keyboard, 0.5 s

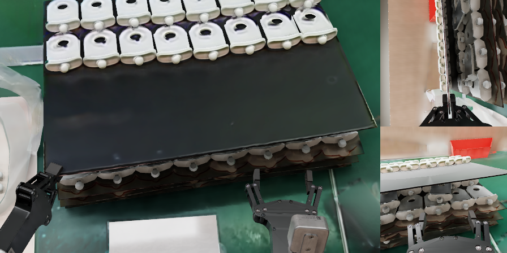R 138 805 286, 3 11 99, 100 0 -3, 70. L -193 765 283, 38 17 91, 3 98 -20, 4. Camera 905, 0 91 42, 100 0 0

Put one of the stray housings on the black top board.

R> a1 r1 w1 L> x4
